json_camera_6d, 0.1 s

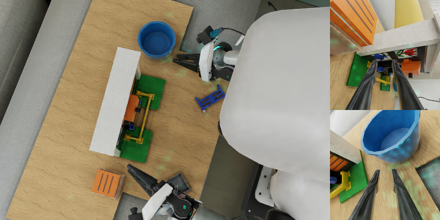R 38 -132 941, -84 -22 49, 51 -60 61, 17. L -74 140 839, -76 -56 34, 3 -55 -83, 22. Camera 955, 0 -18 -98
{"right": {"position": [0.038, -0.132, 0.941], "rotation": [-0.159, -0.770, -0.618, 0.512, -0.600, 0.615], "gripper": 0.017}, "left": {"position": [-0.074, 0.140, 0.839], "rotation": [-0.652, 0.621, -0.435, 0.032, -0.551, -0.834], "gripper": 0.022}}

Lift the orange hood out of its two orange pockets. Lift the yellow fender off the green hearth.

{"right": {"position": [0.028, -0.123, 0.938], "rotation": [-0.221, -0.727, -0.650, 0.493, -0.658, 0.569], "gripper": 0.017}, "left": {"position": [-0.073, 0.126, 0.837], "rotation": [-0.683, 0.596, -0.422, 0.045, -0.542, -0.839], "gripper": 0.022}}
